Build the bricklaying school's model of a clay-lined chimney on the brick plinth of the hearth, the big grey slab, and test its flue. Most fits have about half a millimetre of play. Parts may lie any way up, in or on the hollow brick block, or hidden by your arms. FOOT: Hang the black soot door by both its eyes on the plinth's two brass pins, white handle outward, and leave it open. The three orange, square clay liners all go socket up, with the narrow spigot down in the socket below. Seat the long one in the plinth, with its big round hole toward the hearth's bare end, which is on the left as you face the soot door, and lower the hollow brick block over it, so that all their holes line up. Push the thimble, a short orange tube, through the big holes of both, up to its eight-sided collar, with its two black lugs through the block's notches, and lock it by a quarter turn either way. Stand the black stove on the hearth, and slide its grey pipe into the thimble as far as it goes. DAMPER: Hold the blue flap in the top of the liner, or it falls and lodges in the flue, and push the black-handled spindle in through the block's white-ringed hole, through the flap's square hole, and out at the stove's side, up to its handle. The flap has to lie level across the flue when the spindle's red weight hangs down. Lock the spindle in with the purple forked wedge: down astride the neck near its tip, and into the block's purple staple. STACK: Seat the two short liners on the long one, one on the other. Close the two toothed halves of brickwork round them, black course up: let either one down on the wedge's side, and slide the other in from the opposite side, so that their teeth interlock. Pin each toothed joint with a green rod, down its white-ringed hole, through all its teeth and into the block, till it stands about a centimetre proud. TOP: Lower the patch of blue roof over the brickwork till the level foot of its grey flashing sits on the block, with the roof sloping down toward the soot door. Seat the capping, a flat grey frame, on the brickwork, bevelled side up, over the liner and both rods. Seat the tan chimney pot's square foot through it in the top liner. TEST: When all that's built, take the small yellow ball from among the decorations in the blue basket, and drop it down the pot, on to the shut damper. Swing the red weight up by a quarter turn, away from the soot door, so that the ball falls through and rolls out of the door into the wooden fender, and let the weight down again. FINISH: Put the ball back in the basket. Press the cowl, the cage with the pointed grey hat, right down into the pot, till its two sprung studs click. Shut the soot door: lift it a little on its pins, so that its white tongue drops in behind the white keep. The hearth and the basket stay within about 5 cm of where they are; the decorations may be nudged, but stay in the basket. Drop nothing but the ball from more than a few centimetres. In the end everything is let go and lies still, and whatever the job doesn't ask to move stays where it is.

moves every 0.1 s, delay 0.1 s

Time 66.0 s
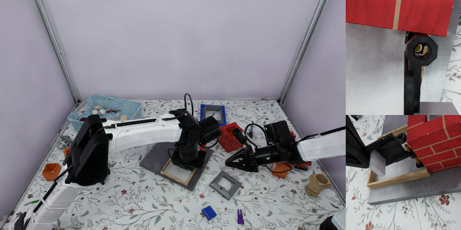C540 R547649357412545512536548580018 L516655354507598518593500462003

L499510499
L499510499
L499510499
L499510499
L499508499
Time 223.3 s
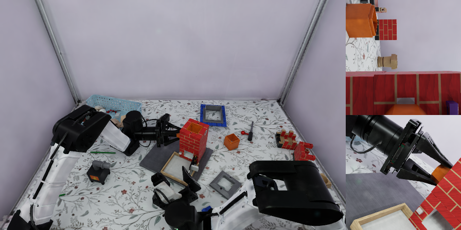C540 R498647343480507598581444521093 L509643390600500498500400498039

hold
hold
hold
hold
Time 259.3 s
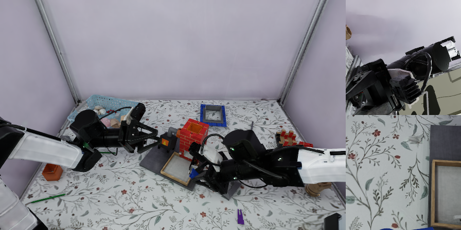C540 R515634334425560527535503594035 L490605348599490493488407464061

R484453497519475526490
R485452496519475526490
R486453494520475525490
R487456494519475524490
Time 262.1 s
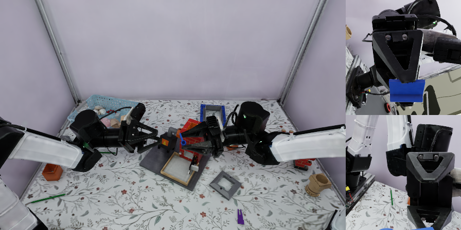C540 R506606342401499485487464593035 L490605348599490493488407464061

hold
L504501502500498501500
L509502503499497501500
L516500503499497501507
L523498503500497501507
L529494501502498500509
L530491502503498500500
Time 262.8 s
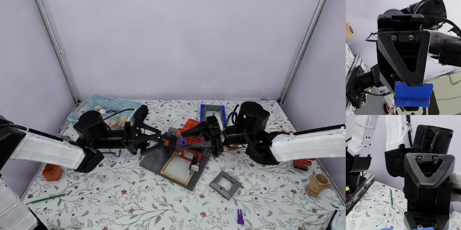C540 R506606342401499485487464593035 L494606347599492493490406467068

L522492503503497499500
L519492504503497499500
L518493503503498499500
L516492503503498499500
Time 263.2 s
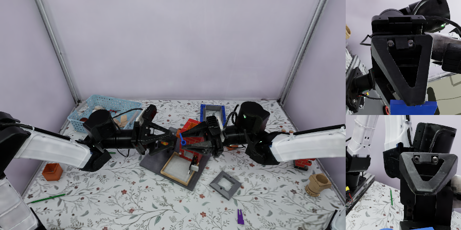C540 R506606342401499486487464593035 L500605347599492493490406467072

L516492502503498499500
L514493502503498499500
L513493503504498499500
L513493502504499499500
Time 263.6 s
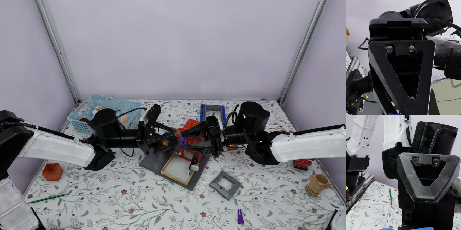C540 R506606343401499486487464593035 L503605347599492493490406467072

L513492501504499499500
L513492501504499499500
L512492500503499499500
L511493500503499499500
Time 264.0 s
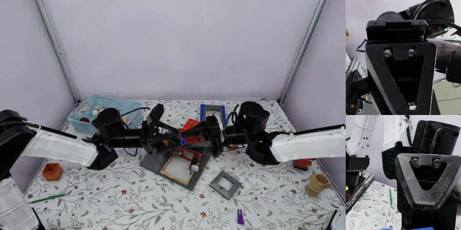C540 R506606343401500486487465593035 L505604346599492493490406466072

L509493501503499498500
L507493502503499498500
L506492502504499498500
L505490502504499498500
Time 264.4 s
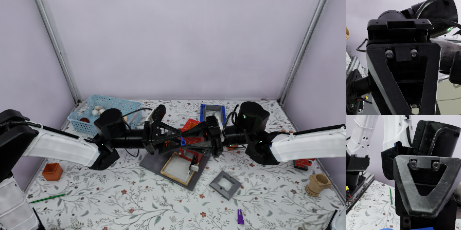C540 R506606343401500486487465593035 L506605346599493493491406467072

L505489501504499498500
L504491501504499498500
L503496500
hold
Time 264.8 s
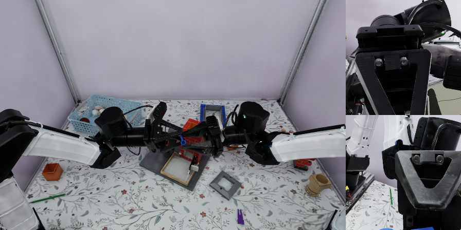C540 R506606343401500486487465593035 L507603346599491493489407464072

hold
hold
hold
hold
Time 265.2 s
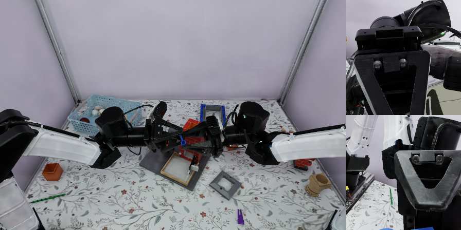C540 R506606343401500486487465593035 L508603347599491494489408463072

L500500500499500500460
L500499500500500500460
L500499500500500500466
L499499500500500500487
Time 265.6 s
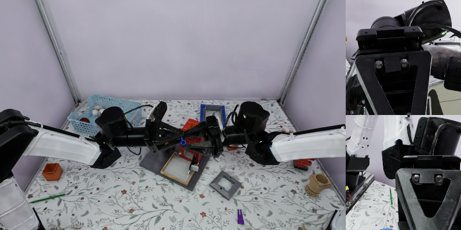C540 R506606343401500486487465593035 L508603347599491494490408463035

L500499500500500500488
L500500499500500500488
R500500500500500500517
R500500500500500500517
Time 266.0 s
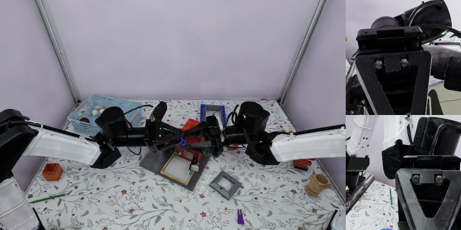C540 R506606343401500486487465593036 L508603347599491494490408463035

R500500500500500500514 L500499500
L499499500
R504500498500498500500
R508500496500497500500
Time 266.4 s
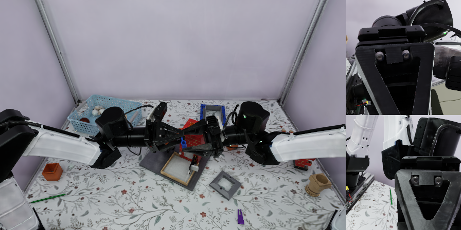C540 R506606343401500486487465593051 L508603347599492493490407464035

R517501496500496499500
R524501498500496499500
R529501500500497499500
R527502500500497500500
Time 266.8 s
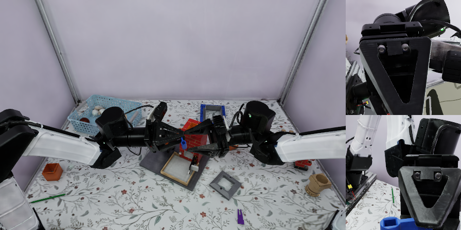C540 R511606343401500485486465593051 L508603347599492493490407464035

R521503498500496499500
R517503498500496499500
R514502499
R513503499500498500500
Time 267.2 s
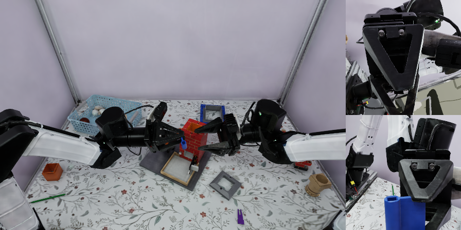C540 R518605344401500485486465593051 L508603347599492493490407464035

R512504500
R510504500
R510500501501499500500
R510499502501500500500
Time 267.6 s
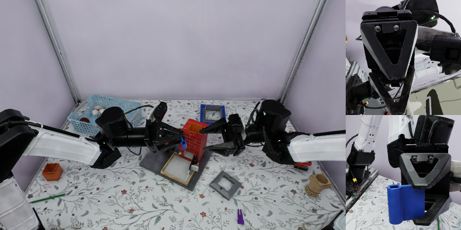C540 R521606344401500485486466593051 L508603347599492493490407464035

R509499502
R506502501
R503504500
R501505499
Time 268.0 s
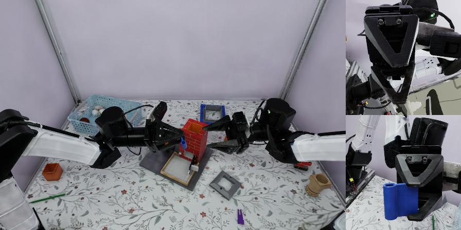C540 R523605345401499487488464593051 L508603346599491493490408463035

R501505499
R501505499
R501505499
R501505500
R501504500
R500504501
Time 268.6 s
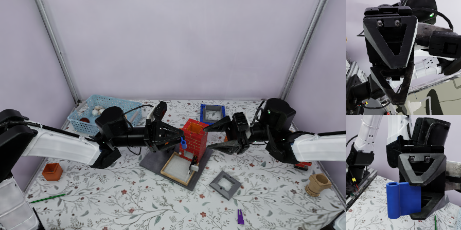C540 R524605345401500485486465593051 L508603346599491493489408463035

R500503501
R499502501
R499502501
R499502501
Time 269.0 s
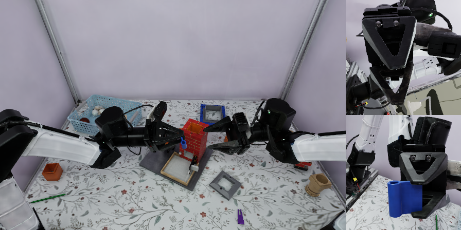C540 R524605344401500485486465593051 L508603346599491493489408463035

R499502501
R499502501
hold
hold
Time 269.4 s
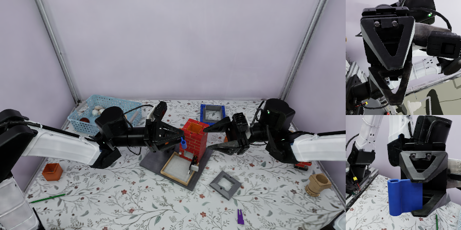C540 R524606345401500485486465593051 L508603346599491493489408463035

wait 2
R502500506499505501500 L502509504501498504490
R504500511498509502500 L503517507502496509490
R510504517496516502500 L504522513506492514490
R515505523494520502500 L505524517509490517490
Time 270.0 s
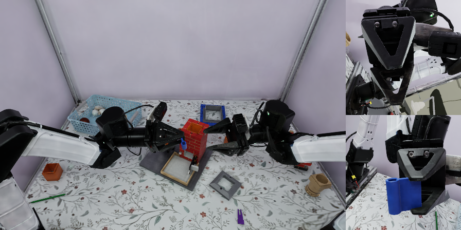C540 R524608346401501488489467594051 L508605347600494495493408461035

R522508526493525502500 L505516521513488519490
R527506526493527503500 L507508524517487519490
R530505525493528503496 L507503525519486519490
R531504526494528503500 L506502524519486520490
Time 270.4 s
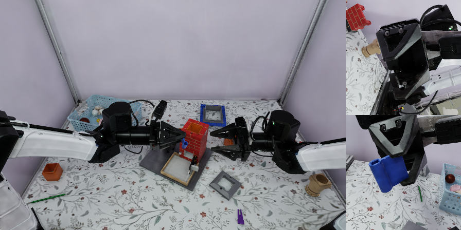C540 R530616351401504510509477597050 L509608352599509506511414451035

R531504527494528503495 L505503525519486521490
R531505527494529503500 L504503526519486521490
R532506526493529504500 L504501527519486521490
R533506526494529504500 L503500527519485521490
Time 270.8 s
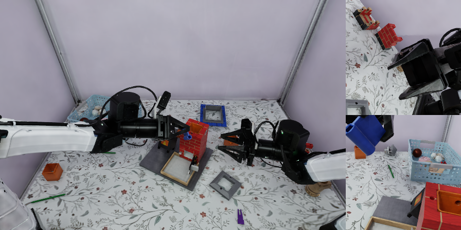C540 R539623357407509535533487593046 L512607358595523522531428438035

R534505527494529504500 L504499527519485521490
R534503527495530504500 L504501528519485521490
R534502527495530504494 L504504529519485521490
R535504526495530504494 L505509530518485522490
